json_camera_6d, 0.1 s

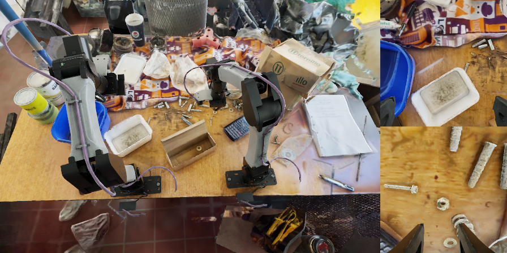R 117 -94 959, 1 46 89, -5 -89 46, 30. L -278 -127 718, -2 1 100, 100 -8 2, 90. Camera 874, 0 -45 -89
{"right": {"position": [0.117, -0.094, 0.959], "rotation": [-0.999, 0.048, -0.011, -0.047, -0.885, 0.462], "gripper": 0.030}, "left": {"position": [-0.278, -0.127, 0.718], "rotation": [-0.080, -0.997, 0.006, 0.997, -0.079, 0.017], "gripper": 0.090}}

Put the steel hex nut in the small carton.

{"right": {"position": [0.118, -0.093, 0.961], "rotation": [-0.999, 0.046, -0.009, -0.045, -0.886, 0.462], "gripper": 0.031}, "left": {"position": [-0.278, -0.127, 0.718], "rotation": [-0.079, -0.997, 0.006, 0.997, -0.079, 0.017], "gripper": 0.090}}
